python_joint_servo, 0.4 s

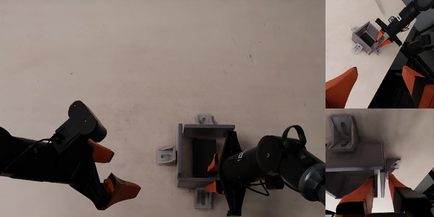R joints 26 95 -44 34 40 90, 229 -103 68, 0 40 -92, -100 3 1, 28. L joints -17 76 -55 -48 68 48, 210 80 230, 3 -70 -71, -72 -51 47, 91. Camera 60 5 899, 37 0 -93, -1 -100 0
right.servo_j([0.446, 1.660, -0.771, 0.598, 0.694, 1.563])
right.gripper.move(0.028)
left.servo_j([-0.288, 1.318, -0.957, -0.838, 1.191, 0.839])
left.gripper.move(0.091)

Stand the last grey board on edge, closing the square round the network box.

right.servo_j([0.440, 1.657, -0.768, 0.611, 0.690, 1.544])
right.gripper.move(0.031)
left.gripper.move(0.092)
